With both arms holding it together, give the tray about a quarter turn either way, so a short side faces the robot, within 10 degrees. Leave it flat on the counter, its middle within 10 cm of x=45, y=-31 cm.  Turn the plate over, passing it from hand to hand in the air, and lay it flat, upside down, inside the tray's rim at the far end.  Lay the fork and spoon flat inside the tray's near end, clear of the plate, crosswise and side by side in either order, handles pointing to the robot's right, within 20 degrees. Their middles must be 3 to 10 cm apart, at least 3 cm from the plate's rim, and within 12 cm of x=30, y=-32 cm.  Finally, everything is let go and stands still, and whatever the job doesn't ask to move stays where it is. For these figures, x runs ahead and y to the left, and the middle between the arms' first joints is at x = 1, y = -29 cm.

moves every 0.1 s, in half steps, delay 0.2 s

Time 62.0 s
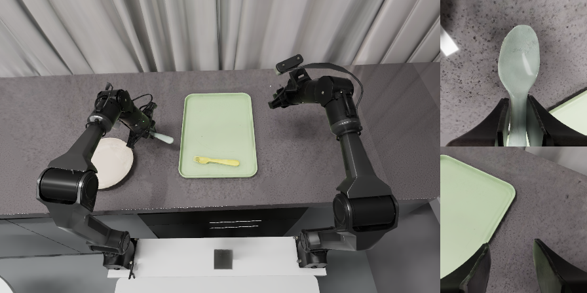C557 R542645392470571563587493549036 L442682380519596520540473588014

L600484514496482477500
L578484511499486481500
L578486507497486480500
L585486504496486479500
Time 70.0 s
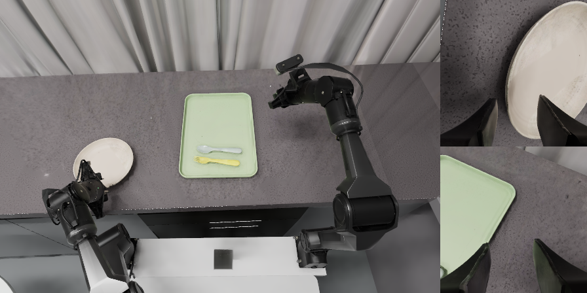C557 R542645392470571563587493549036 L407685334486584552474446580035

L484514509
L491506509
L494502506502500501500
L498502503498502499500
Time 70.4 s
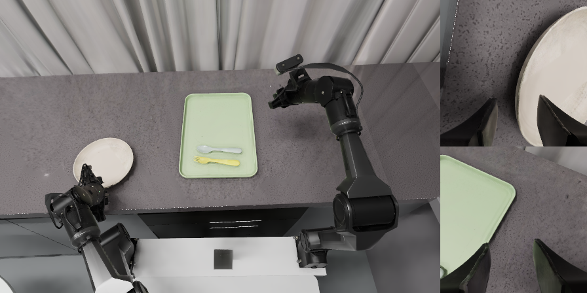C557 R542645392470571563587493549036 L406688333484584551474446580035

L500504500
L501504503
L496502507
L493502512
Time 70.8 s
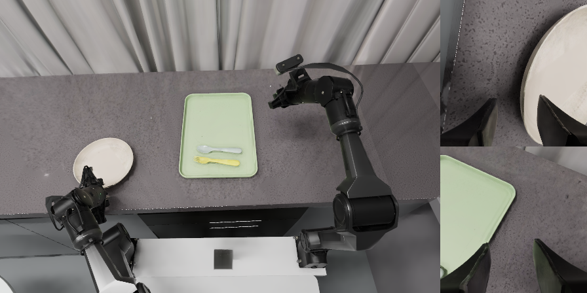C557 R542645392470571563587493549036 L407688332485585551475447581035

L491502511
L491502511
L491502511
L493502512
L492502514
L491502513
L491502513
L491502513
L492502514
L491502513
L491502513
L487512520498498499500
L483522527499494502500
L483530534500494500500
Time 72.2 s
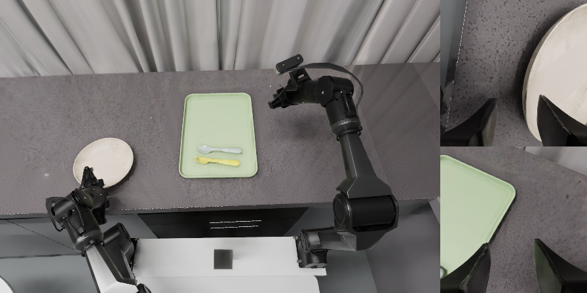C557 R542645392470571563587493549036 L408688331485585551476447581035

L484532537502494501500
L487530536
L487526536
L487524532
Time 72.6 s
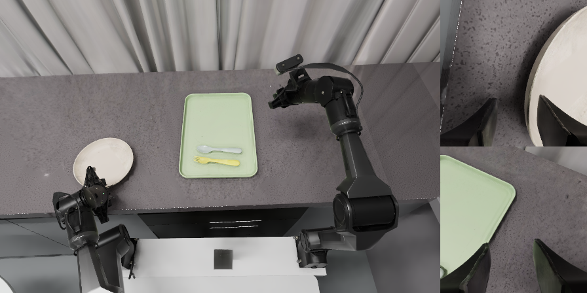C557 R542645392470571563587493549036 L407693334484585551474447581035

L488522530
L490514522
L494506515498500499500
L495508509496500500491
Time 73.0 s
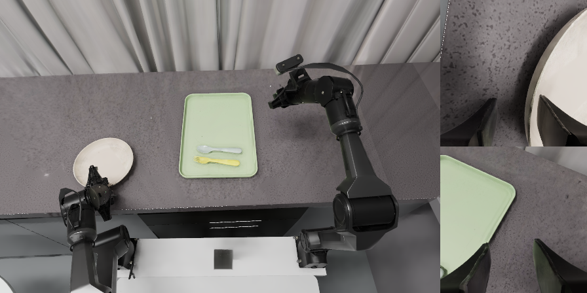C557 R542645392470571563587493549036 L407695336484584551473446580035

L493508508496502500491
L492506510497500501482
L493506512497502501482
L493506512497500501486
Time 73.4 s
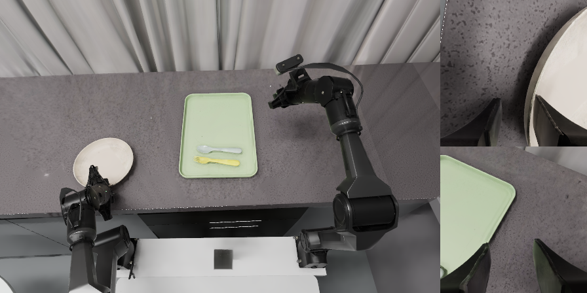C557 R542645392470571563587493549036 L407695336485585551473447580022

L492506510497500501490
L492506510497500501492
L492508510497500501494
L493510508496500500495
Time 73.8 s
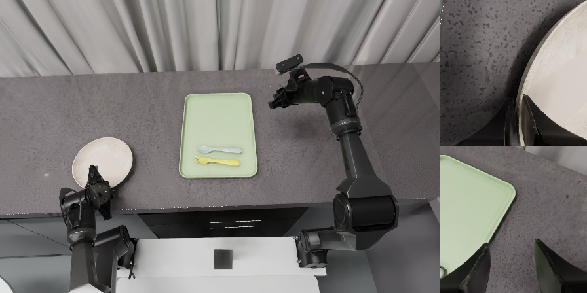C557 R542645392470571563587493549036 L407695337484584552474446580006

L493512508496500500495
L494512506
L494510506
L494492510
L494472515497498501495
L493444517
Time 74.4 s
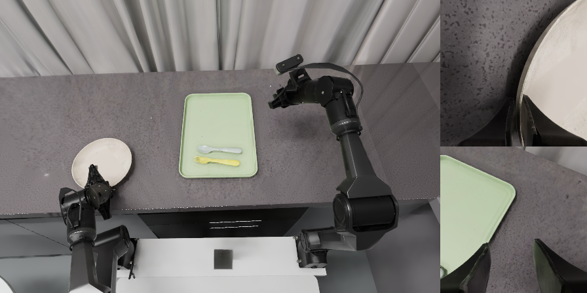C557 R542645392470571563587493549036 L407695337484584552474446580005

L489418519
L488422521
L489440519
L490472517
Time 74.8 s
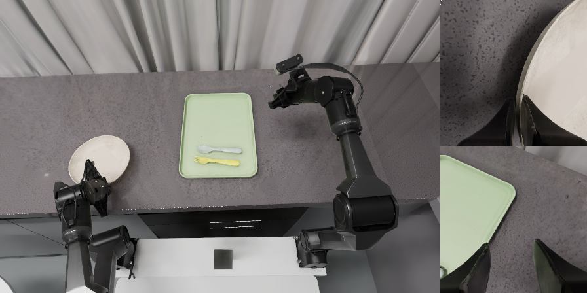C557 R542645392470571563587493549036 L407685337485585551473447580005

L490494517499500502495
L489500519
L489500519
L489500519
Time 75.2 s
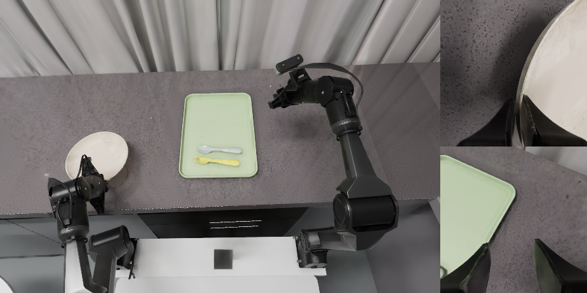C557 R542645392470571563587493549036 L408682336485585550473448581005

L489500519
L489500519
L489500519
L489500519
L489500519
L489500519
L488500521
L488500518
L489500519
L489500519
L488500518
R496498500503498499500 L481484538509504509495
R492496498503496499500 L475470557518510517495
R486490497504494500500 L472464571522516526495
R481486494504490500500 L473462579522524530495
R477478492507488499500 L475462582522528535495
R474472490509486500500 L479460584523532538495
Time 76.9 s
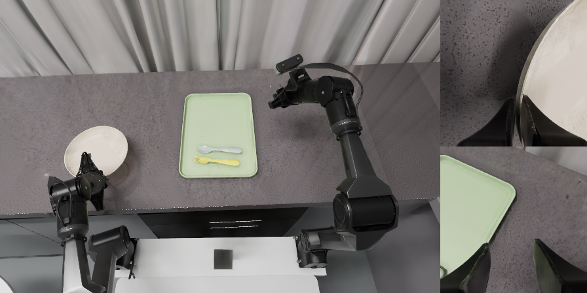C557 R542645392469571563586493550036 L406680341482581557482441579005

R469472485510484499500 L484454587525534541495
R467472482510482499500 L487454589527534542495
R462468479510480499500 L493452587527534542495
R461466476513478498500 L497452588527536542495
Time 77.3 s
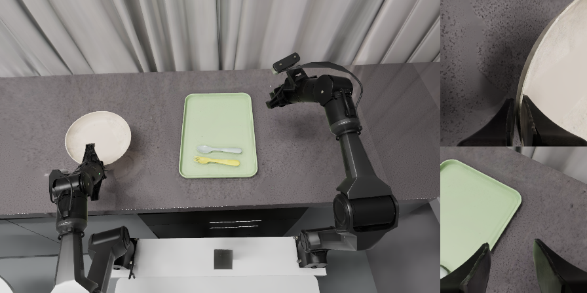C557 R538643391465569564583490555036 L405675350480572566505433574005

R460466473513476498505 L504448584528536541495
R460466473513476498505 L508444584530536542495
R458466472510476499500 L516440582532536541495
R459466471510478499500 L521438582534534542495
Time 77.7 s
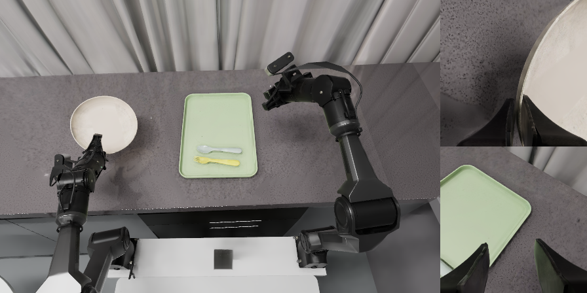C557 R533639389459566563576486563040 L405671359480562576531430565005

R460466469510478499500 L524436580534534542495
R460466469513476498500 L529432576537534541495
R460466469513476498505 L537428573538536539495
R461466467512476500505 L542426569539536540495
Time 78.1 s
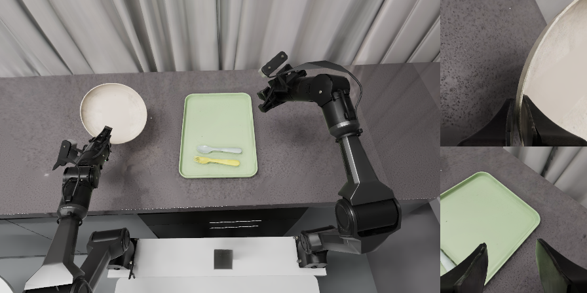C557 R527635386454564562569482570041 L409667367484552584552432552005

R461466467512478500500 L548424566539536540495
R461464467513478501500 L552424563540536538495
R462464465513478501500 L558422557543536538495
R464464466513476501500 L562418553544536536495
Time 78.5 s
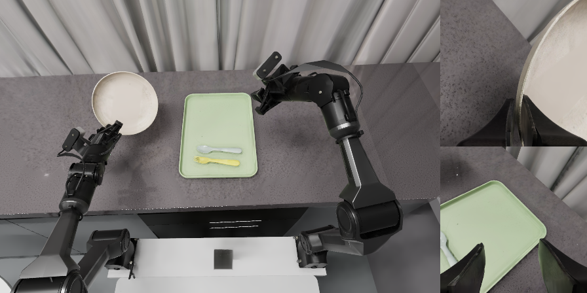C557 R522631383448561560560477576045 L414662374491540591572439533005

R464464466513476501500 L568418547547538535495
R462464465513478501500 L573418542548538533495
R463464464513478501505 L579416535549538532495
R466464463515478502505 L583416528549538532495
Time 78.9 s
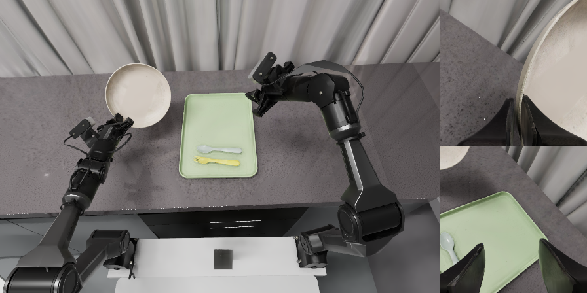C557 R518628380443558558553472580045 L421657380500528596584448515005

R466464463515478502505 L584416521550536530495
R466464463515478502500 L585418515552536526495
R466464463514478503500 L587416507553536525495
R467464461514478503500 L588416503552536522495
